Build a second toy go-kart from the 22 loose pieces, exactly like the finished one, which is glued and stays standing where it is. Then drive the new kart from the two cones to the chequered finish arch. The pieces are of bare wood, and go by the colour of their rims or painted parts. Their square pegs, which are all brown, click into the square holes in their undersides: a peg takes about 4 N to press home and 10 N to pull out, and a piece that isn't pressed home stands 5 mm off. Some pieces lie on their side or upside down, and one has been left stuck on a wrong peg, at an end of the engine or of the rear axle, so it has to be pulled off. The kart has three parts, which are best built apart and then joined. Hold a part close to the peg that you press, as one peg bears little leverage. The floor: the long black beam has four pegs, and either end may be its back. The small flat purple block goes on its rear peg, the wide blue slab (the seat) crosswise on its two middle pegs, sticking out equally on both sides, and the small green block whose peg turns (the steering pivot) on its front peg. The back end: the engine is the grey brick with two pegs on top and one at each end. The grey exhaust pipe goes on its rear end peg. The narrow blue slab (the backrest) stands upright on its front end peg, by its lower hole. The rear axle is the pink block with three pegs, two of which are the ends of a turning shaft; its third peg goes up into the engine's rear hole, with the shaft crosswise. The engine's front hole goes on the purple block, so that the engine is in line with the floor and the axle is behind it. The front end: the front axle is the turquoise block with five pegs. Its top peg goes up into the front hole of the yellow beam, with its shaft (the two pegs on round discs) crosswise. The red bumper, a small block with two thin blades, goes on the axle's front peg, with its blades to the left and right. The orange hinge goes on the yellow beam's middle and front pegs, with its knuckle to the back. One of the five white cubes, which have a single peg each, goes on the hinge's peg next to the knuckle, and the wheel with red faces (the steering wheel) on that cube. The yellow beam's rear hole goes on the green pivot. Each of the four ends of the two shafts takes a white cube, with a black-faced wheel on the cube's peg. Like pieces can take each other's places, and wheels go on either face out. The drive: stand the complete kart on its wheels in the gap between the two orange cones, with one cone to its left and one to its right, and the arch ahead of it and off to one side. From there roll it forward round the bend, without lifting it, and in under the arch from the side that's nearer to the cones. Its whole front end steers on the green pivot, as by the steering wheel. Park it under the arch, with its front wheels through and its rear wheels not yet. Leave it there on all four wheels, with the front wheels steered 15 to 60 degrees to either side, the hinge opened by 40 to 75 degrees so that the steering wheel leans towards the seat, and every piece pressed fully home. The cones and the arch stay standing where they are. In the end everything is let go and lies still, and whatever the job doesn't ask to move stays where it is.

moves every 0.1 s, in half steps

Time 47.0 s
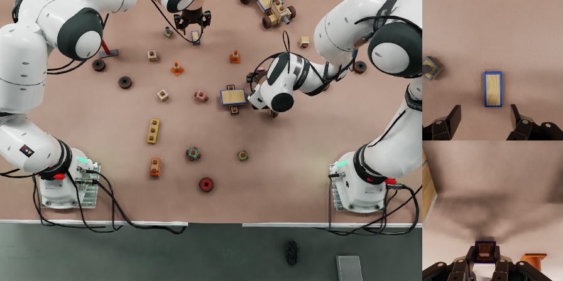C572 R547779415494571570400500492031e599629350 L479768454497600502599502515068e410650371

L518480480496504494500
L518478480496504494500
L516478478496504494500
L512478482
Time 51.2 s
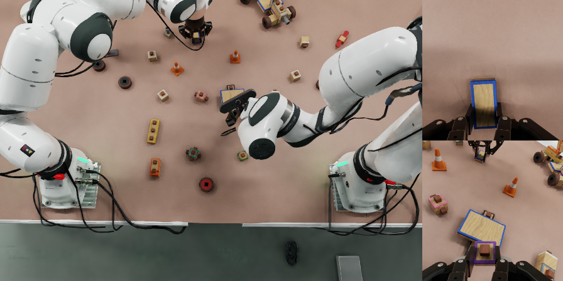C572 R524758367493572569590475535031e603619325 L482783455501600500599499515031e412659376

R487474458497548548490 L496498494500498502469
R485478460499542542490 L496498494500498502469
R489500472499530532490 L494498494
R492524482500522522490 L494498494
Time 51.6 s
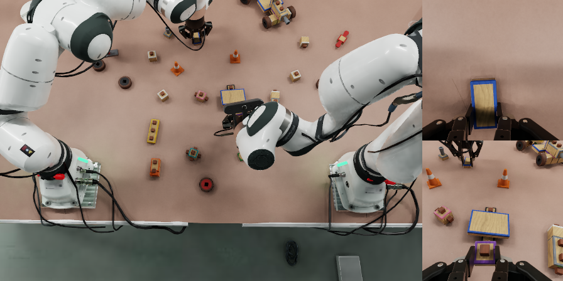C572 R522758361492571570599496516031e603619323 L482783455501600500599499515031e412659376

R498536492500514512490 L494498494
R496540500500506506490 L494498494
R492530502 L494498494
R488516506 L494498494
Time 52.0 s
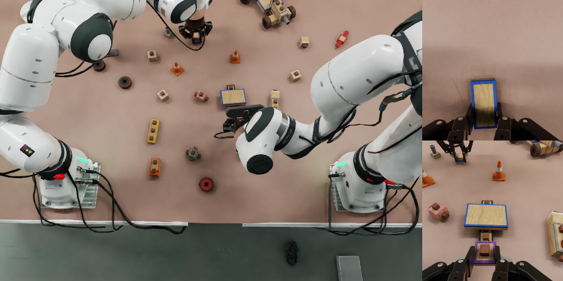C572 R523763359493571570599499511031e599621325 L482783455501600500599499516031e413659376

R488504508 L494498494
R490496508 L494498494
R492494510 L494498494
R492494510 L494498494
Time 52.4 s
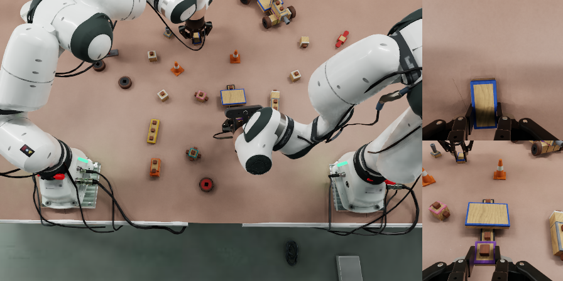C572 R522763359493571570599499511031e598621326 L482783455501600500599499516031e413659376

R494496508 L494498494
R498498506 L496498496
R500498504 L496498496
hold
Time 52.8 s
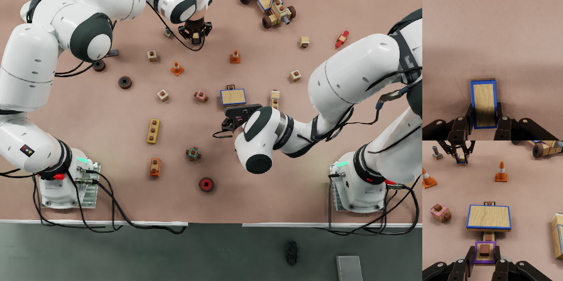C572 R521763360492570571599500512031e598621326 L482783454500600500599500516031e412658376

hold
hold
hold
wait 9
R500504516
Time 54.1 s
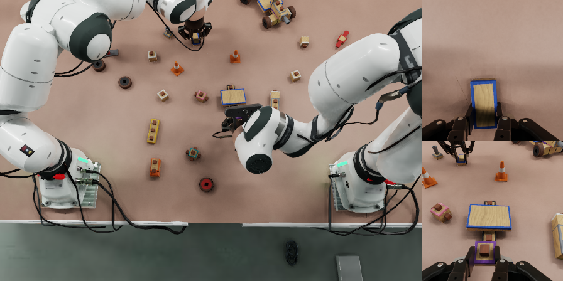C572 R521763360492571570599500512031e598621326 L481783454500600500599500516031e412658375

R499508532
R497512546
R497516552
R495520552498500500490
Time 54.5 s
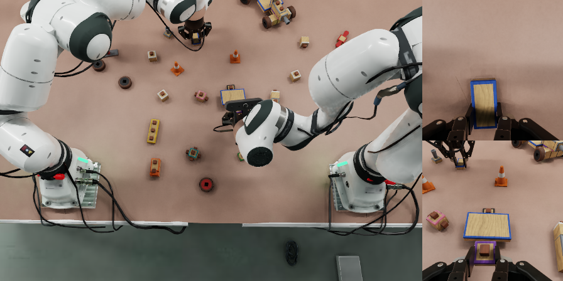C572 R522763367491570571599500512031e598621328 L481783454500600500599500516031e412658375

R491524550
R491536534
R490546518
R490548504
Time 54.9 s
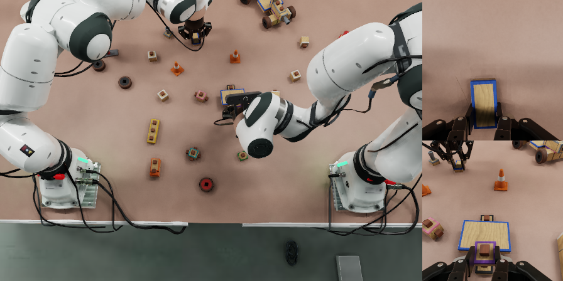C572 R522765372490570571599500513031e597622331 L481783454500600500599500516031e412658375

R490546498
R490538498
R490530502
R492522504
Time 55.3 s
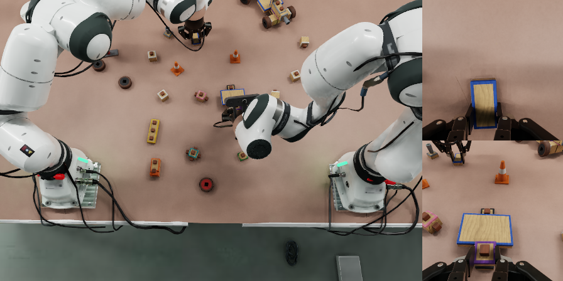C572 R521769372490571570599500513031e595624333 L481783454500600500599500516031e412658375

R492518504
R494516504
R494514504
R494514504
R494514504
R494516504
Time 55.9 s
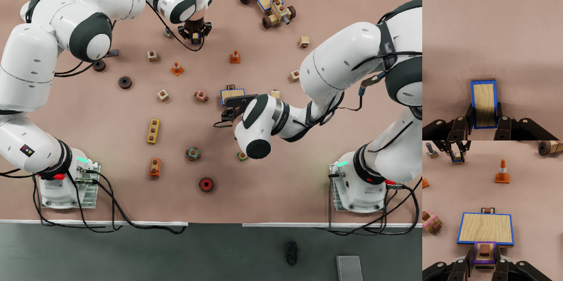C572 R521770372490571570599501513031e594625334 L481783454500600500599500516031e412658375

R496516502
R496514500
R496508500
R498504500
